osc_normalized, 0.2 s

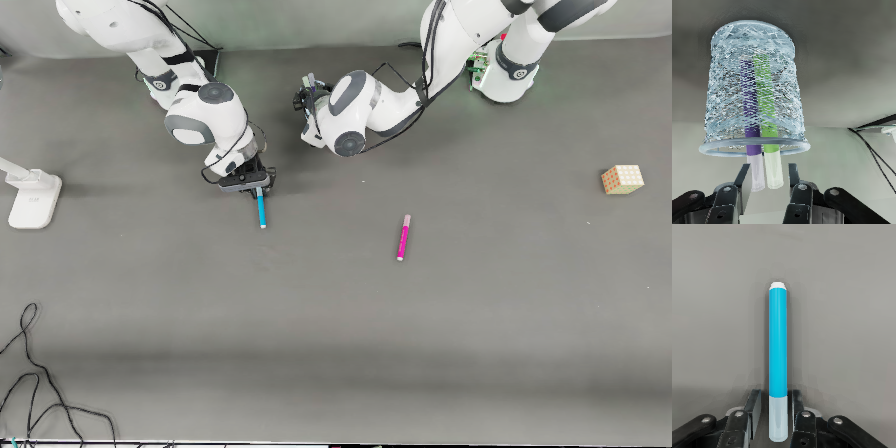R 367 -229 15, 20 3 -98, 16 -99 0, 28. L 87 -76 125, -84 -31 -45, 34 -94 2, 32. Camera 799 32 942, -34 -4 -94, 0 100 -4

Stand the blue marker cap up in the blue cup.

[-0.001, 0.002, 0.002, 0.001, 0.001, 0.005, 0.99, 0.242, 0.141, 0.141, 0.013, -0.167, -0.057, 0.23]
